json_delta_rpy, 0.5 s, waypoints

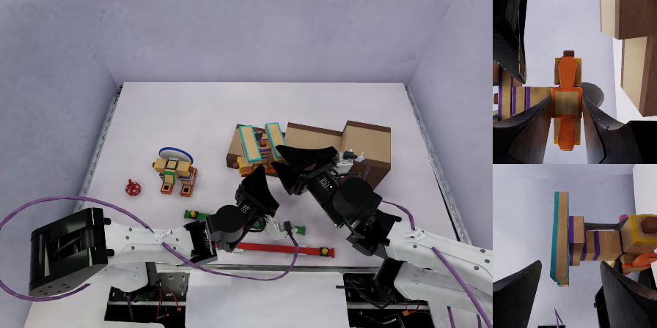R 241 -33 271, 85 52 3, -2 10 -99, 64. L 234 10 198, 79 -60 -9, -1 13 -99, 31. Camera -110 32 836, 51 2 -86, 1 -100 -2

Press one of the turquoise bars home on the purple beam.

{"right": {"position": {"x": 0.9, "y": -0.4, "z": 4.7}, "rotation": {"roll": 1.6, "pitch": -0.1, "yaw": -0.3}, "grip": 0.28}, "left": {"position": {"x": 0.1, "y": 0.2, "z": -0.4}, "rotation": {"roll": 0.1, "pitch": 0.0, "yaw": 0.0}, "grip": 0.00}}
